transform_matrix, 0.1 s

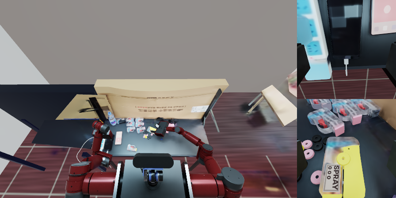R 525 -18 72, 35 76 -55, 91 -41 1, 78. L 377 427 124, 0 -1 -100, -2 -100 1, 78. Camera -90 5 1241, 65 2 -76, 2 -100 -2
right matrix: 0.221 0.911 0.348 0.525 0.500 -0.412 0.762 -0.018 0.838 0.006 -0.546 0.072; gripper: 0.078
left matrix: 1.000 -0.019 0.000 0.377 -0.019 -1.000 -0.014 0.427 0.000 0.014 -1.000 0.124; gripper: 0.078

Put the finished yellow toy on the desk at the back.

right matrix: 0.216 0.915 0.342 0.523 0.502 -0.404 0.764 -0.017 0.837 0.007 -0.547 0.062; gripper: 0.069
